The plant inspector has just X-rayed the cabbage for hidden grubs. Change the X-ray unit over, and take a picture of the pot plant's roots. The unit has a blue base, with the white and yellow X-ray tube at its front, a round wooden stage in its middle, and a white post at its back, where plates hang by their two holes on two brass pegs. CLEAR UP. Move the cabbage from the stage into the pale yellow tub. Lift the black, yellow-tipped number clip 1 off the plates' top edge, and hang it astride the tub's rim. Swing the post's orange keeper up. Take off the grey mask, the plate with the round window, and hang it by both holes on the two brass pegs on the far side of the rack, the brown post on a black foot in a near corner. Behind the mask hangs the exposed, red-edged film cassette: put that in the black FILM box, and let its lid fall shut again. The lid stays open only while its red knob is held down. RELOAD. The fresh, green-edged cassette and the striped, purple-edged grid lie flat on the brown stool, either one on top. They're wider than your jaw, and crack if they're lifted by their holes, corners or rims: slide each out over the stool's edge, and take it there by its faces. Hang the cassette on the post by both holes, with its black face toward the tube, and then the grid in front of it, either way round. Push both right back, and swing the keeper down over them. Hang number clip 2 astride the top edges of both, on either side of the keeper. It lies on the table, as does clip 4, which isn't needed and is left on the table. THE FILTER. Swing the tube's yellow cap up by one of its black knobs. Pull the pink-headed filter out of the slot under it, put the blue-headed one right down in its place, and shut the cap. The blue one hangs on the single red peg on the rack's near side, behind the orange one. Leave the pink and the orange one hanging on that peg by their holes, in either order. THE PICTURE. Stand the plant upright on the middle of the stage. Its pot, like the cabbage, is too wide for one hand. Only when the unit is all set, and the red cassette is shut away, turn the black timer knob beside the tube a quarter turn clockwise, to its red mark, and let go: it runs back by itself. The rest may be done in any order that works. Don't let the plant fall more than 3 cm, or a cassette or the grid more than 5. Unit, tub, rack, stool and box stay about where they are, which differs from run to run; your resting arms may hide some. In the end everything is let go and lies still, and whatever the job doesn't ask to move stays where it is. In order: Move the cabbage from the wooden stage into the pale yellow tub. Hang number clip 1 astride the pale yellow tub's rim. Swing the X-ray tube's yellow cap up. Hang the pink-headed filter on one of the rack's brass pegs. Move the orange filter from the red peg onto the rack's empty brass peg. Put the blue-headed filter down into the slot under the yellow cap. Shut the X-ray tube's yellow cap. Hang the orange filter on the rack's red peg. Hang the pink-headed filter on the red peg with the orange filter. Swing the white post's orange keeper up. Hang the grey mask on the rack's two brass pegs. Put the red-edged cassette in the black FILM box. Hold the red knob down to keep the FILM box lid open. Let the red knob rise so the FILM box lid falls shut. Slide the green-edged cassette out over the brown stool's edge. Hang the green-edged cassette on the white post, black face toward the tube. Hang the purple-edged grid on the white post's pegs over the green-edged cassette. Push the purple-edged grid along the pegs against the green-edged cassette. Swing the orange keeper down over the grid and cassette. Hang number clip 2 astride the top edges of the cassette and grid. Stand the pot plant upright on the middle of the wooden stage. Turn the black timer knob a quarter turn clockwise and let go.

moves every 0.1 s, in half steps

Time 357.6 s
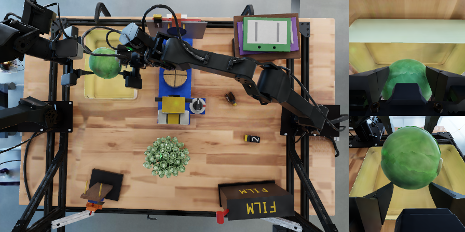C588 R450665295423564503505501600057 L427666296553585498503501600060

R494506497 L507514499
R494502500501500501500 L507514499
R493498501 L504510499
R493498498 L504508499
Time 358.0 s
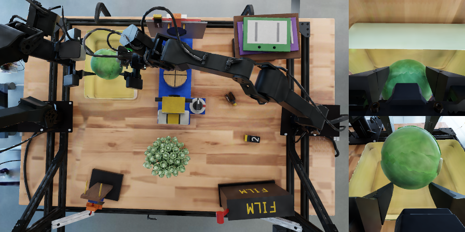C588 R450668295424565503505501600057 L427669296552585498503501600060

R493496498501500501500 L506506497500502500500
R493500498 L506508497
R494496500 L506506497
R493496498 L506506500
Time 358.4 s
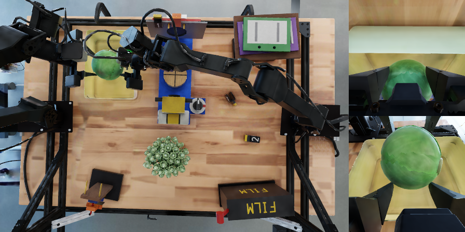C588 R450670295425566503505501600057 L427671296551586498503501600060

R493496498501498501500 L506506497
R494496500 L507504499
R494494500 L507504499
R497494500503500503505 L501502499
